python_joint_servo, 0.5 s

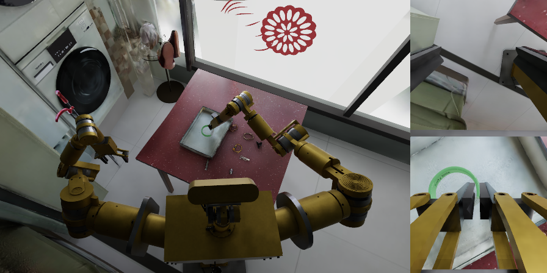R joints -33 94 64 -57 16 89 9, 564 -22 42, 33 20 -92, 52 -86 -1, 7. L joints 35 49 -63 -113 -77 135 -69, 346 485 91, -2 -1 -100, 1 -100 1, 91. Camera -160 41 1217, 49 -1 -87, -4 -100 -1
right.servo_j([-0.579, 1.644, 1.122, -0.994, 0.284, 1.553, 0.156])
right.gripper.move(0.007)
left.servo_j([0.603, 0.863, -1.104, -1.973, -1.346, 2.363, -1.203])
left.gripper.move(0.091)

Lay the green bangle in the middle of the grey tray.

right.servo_j([-0.604, 1.644, 1.118, -0.978, 0.277, 1.515, 0.153])
right.gripper.move(0.020)
